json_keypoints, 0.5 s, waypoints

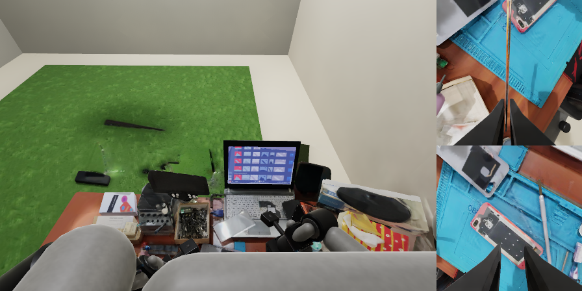R 283 -106 137, -2 32 -95, 42 -86 -30, 22. L 203 148 154, -7 -51 -86, -75 -54 39, 5. Base. Camera 64 60 864, 70 0 -72, 0 -100 0
{"right": {"points": [285.0, -145.1, 250.0, 274.1, -88.0, 142.9, 292.0, -124.3, 130.2]}, "left": {"points": [211.5, 209.0, 256.4, 193.5, 140.9, 158.5, 212.3, 154.6, 148.8]}, "base": [0.0, 0.0, 0.000]}

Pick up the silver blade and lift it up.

{"right": {"points": [271.8, -142.3, 247.4, 264.3, -110.1, 130.5, 286.0, -141.6, 126.7]}, "left": {"points": [184.1, 250.3, 260.9, 164.5, 201.0, 152.8, 182.9, 207.6, 148.3]}, "base": [-0.1, -0.1, -0.001]}
